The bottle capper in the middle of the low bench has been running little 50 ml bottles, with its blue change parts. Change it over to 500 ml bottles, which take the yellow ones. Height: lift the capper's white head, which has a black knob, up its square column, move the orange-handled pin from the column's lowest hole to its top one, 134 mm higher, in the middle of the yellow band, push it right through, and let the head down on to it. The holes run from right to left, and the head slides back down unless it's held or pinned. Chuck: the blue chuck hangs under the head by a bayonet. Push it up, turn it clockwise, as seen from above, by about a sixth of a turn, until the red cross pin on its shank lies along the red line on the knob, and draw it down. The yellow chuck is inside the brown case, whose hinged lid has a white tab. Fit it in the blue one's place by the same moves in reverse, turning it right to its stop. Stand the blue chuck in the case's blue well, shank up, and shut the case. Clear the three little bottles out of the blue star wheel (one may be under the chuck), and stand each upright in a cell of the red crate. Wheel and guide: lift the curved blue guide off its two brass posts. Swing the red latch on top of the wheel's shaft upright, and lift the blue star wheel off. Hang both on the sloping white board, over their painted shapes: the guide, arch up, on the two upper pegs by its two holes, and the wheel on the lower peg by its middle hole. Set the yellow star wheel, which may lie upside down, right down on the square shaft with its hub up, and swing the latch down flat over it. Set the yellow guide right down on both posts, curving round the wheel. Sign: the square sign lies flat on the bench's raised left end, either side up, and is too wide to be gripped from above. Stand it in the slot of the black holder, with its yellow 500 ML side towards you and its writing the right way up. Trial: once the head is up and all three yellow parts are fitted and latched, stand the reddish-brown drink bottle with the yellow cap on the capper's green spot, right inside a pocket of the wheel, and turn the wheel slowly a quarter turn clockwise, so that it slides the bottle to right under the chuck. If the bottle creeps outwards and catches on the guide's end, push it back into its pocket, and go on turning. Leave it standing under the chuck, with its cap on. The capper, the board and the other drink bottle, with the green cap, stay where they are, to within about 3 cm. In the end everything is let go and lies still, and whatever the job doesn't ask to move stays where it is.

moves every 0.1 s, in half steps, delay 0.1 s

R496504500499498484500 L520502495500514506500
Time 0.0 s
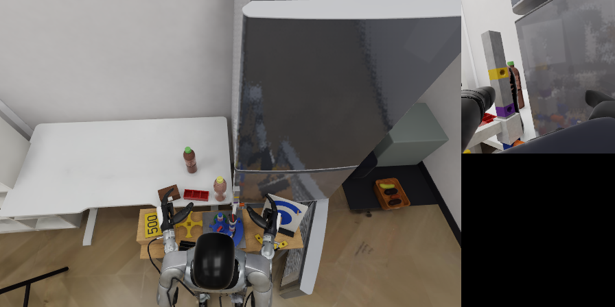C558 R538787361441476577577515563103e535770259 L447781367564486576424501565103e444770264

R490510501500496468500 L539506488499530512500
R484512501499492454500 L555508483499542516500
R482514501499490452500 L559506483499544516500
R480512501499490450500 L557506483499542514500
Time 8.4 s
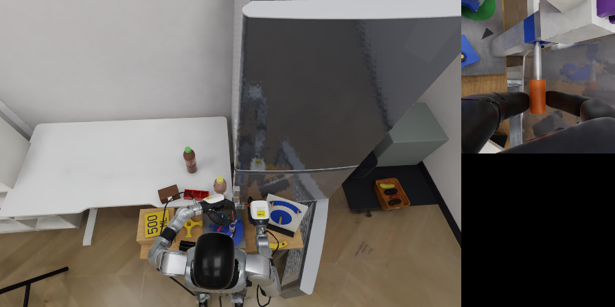C558 R534812369468575558497438579015e545772272 L511789344577534447557500582027e432767300

R528496504
R522496505
R518496505
R518496505
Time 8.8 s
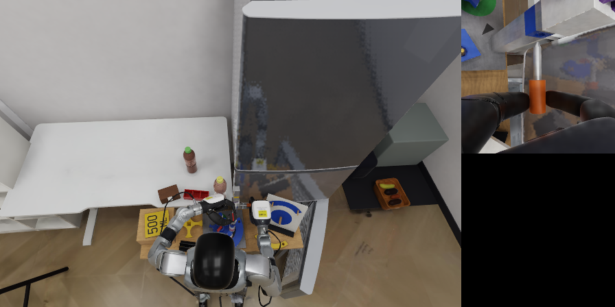C558 R536812369468575557497439579015e546772272 L511789344577534447557500582027e432767300

R518496505
R514496503
R508498502
R506498502
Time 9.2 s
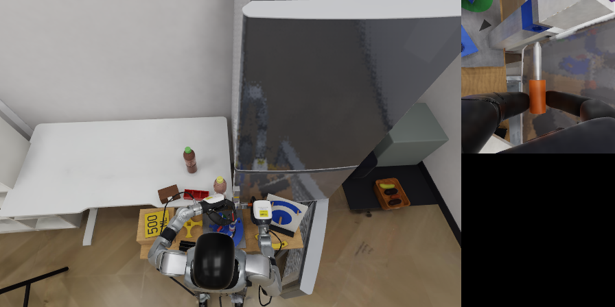C558 R538812370469575558498438578015e546772272 L511789344577534447557500582027e432767300

hold
hold
hold
hold
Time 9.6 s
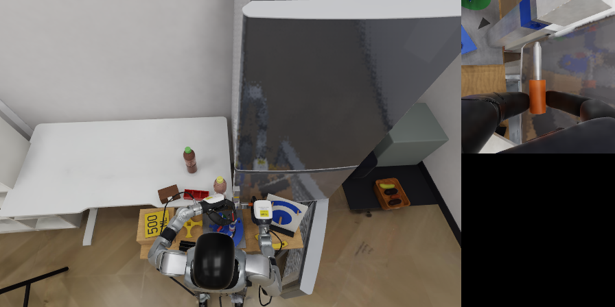C558 R538812370469575559498438578015e546772272 L511789344577534447557499582027e432766300

L500472500
L500442498
R500472500 L500420498
R500442500 L500414500
R498416500 L500414500
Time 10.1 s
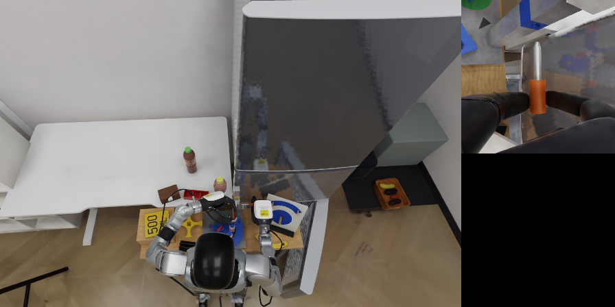C558 R538810370469575558498439579015e547771272 L511780344577535447557499582027e430765301

R496406502 L500414500
R498406502 L500416500
R500408500 L500416500
R498410500 L500428500
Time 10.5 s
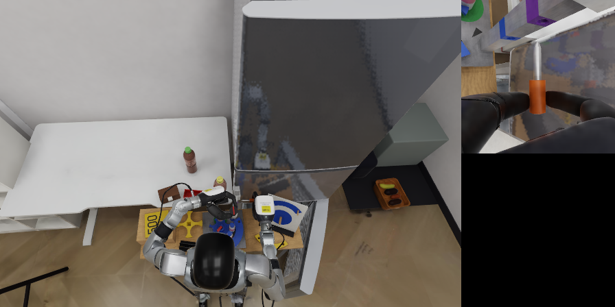C558 R538796370469575558498438579015e549770268 L511765344577535447557499582027e428761305

R496414498 L498438500
R494436498 L500464502
R496456498 L500482502
R496472500 L500494502
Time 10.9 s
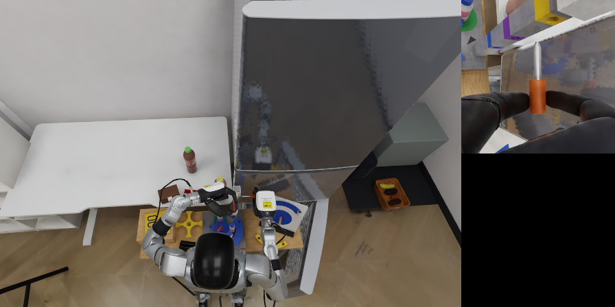C558 R537783370468575558499438579015e550769268 L511756344577535447557499582027e427758309

R496476500
R496478500
R496478498
R498480500
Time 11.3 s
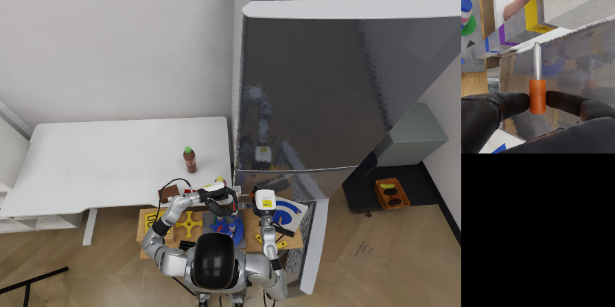C558 R536780370468575558499439579015e550769268 L511756344577535447557499582027e427758309

R500486500
R502492500
R502494500
R502494500
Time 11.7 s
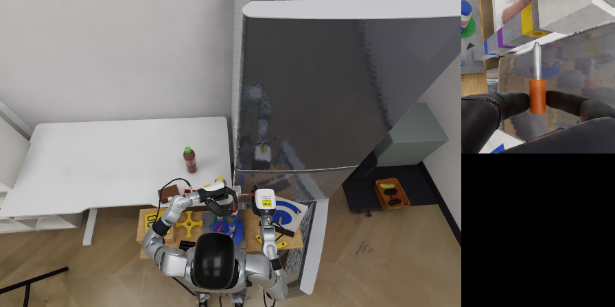C558 R536779370467575558499438579015e550769269 L511755344577535447557499582027e427758309

R502496500
R502496500
hold
hold
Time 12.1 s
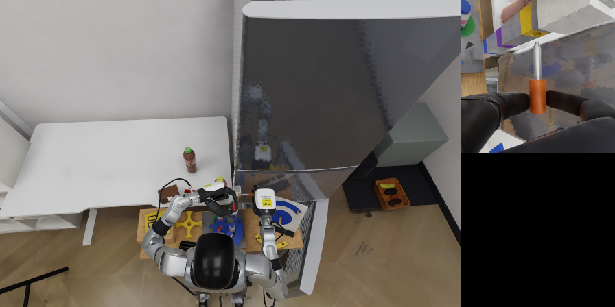C558 R536778370468575558499438578015e550769269 L511755344577535447557499582027e427758309

hold
hold
R496498498
R490496497
R490496497
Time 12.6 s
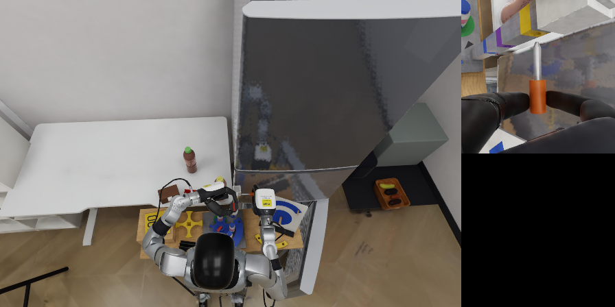C558 R536778370469575559499438578015e550769269 L511755344577535447557499582027e427758309

R490500497
R494502498
R490502499
R484502497
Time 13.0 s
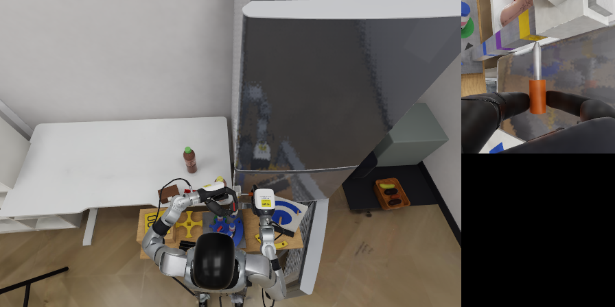C558 R535777370469575559499438578015e549769269 L511755344577535447557499582027e427758309

R484502497
R482500499
R480502499
R480502499
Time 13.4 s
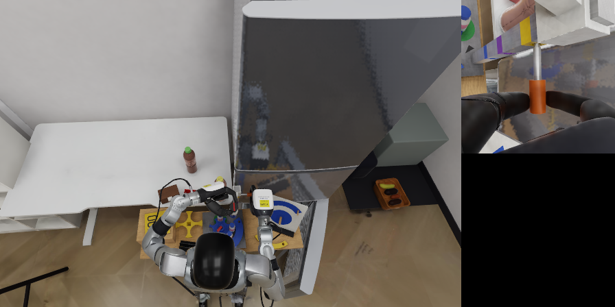C558 R533777369469575559499438578015e548770269 L511755344577534447557499582027e427758309

R480500499
R478498499
R478498501
R478498501
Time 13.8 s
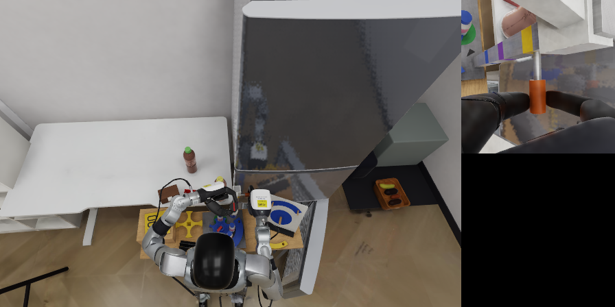C558 R531778369469575559500438579015e546771269 L511755344577534447557499582027e427758309

R476500501
R480500499
R478500499
R476498499
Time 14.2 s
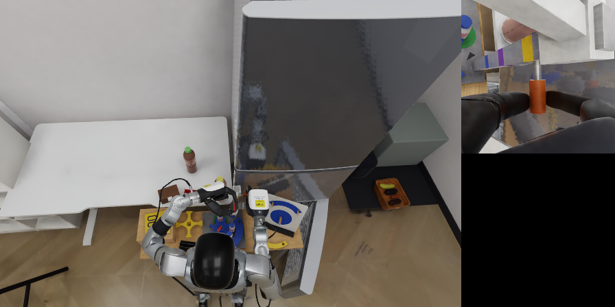C558 R529778369469575559500438579015e545772269 L511755344577534447557499582027e427758309

R476498499
R476498499
R474498499
R476500499
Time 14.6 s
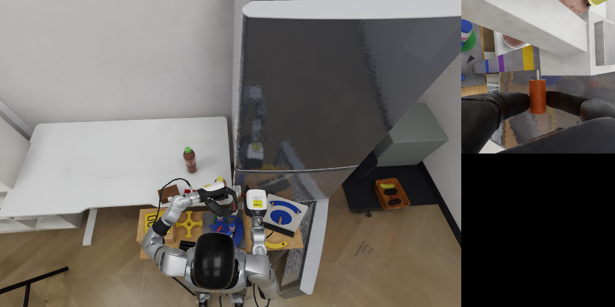C558 R526778369469575559499438579015e543772270 L511756344577534447557499582027e427758309

R482500499
R486498501
R490500501
R490500501
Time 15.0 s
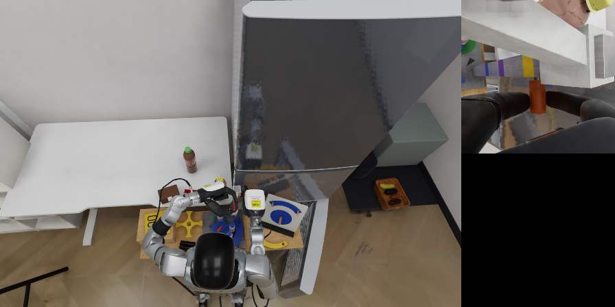C558 R525778369470575559499438579015e542773270 L511756344577534447557499582027e427758309

R490500501
R490500501
R492500500
R496500500
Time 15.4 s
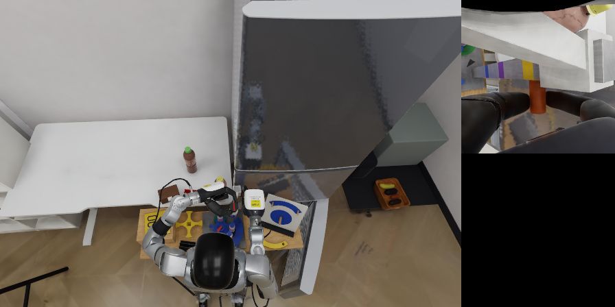C558 R524778369469575559499438579015e542773270 L511756344577534447557499582027e427758309

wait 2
L500506500
L500512500
L500514500
L500516500
